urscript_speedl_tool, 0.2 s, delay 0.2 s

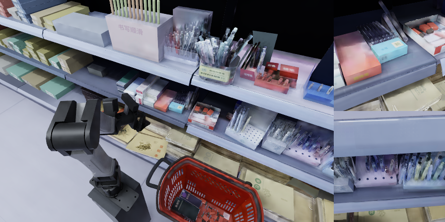R 492 475 214, 43 65 63, 84 -2 -55, 73. L -116 660 560, 72 36 59, 62 5 -78, 61. Camera 1287, -1 73 68, 100 1 0

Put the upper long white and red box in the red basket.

speedl(in_tool([0.000, 0.000, 0.000, 0.00, 0.00, 0.00]), a=5) # right
rq_move(2) # right
speedl(in_tool([0.039, -0.132, 0.017, 0.40, 0.14, -0.14]), a=5) # left
rq_move(41) # left
